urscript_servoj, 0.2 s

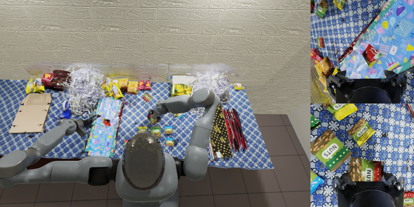R joints 38 72 -111 97 28 -10 -25, 464 -38 76, 15 25 -95, 67 69 29, 86. L joints 57 16 18 -110 25 -19 9, 420 402 161, 49 -33 -81, -50 65 -57, 101. Camera -90 -27 1339, 48 -3 -88, -4 -100 1
servoj([0.6635, 1.2643, -1.9388, 1.6932, 0.4927, -0.1810, -0.4325]) # right
rq_move(39) # right
servoj([0.9983, 0.2841, 0.3090, -1.9138, 0.4339, -0.3232, 0.1500]) # left
rq_move(1) # left

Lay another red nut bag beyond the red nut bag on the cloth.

servoj([0.5992, 1.2775, -1.8463, 1.6994, 0.5674, -0.2900, -0.4417]) # right
rq_move(44) # right
